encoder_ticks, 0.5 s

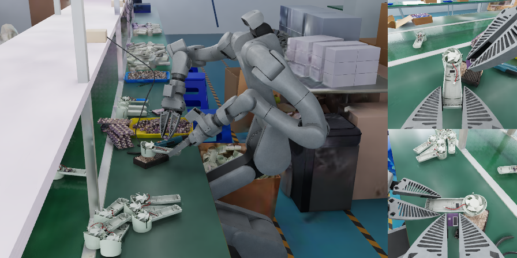R joints -31 -65 -37 -148 110 -75 -31, 194 -33 135, 24 47 -85, 90 -43 2, 24. L joints 117 19 27 -168 5 69 6, 168 34 87, 69 -33 -64, -43 -90 0, 46. Base. Camera 258 1778 822, -9 -93 -34, -100 10 0
1698,1309,1622,359,3300,1192,1693,24,3374,2263,2357,134,2102,2832,2112,46,0,0,2048

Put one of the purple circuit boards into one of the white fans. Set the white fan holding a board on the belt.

1789,1391,1478,421,3347,1202,1592,0,3374,2263,2357,134,2102,2832,2112,1,0,0,2048
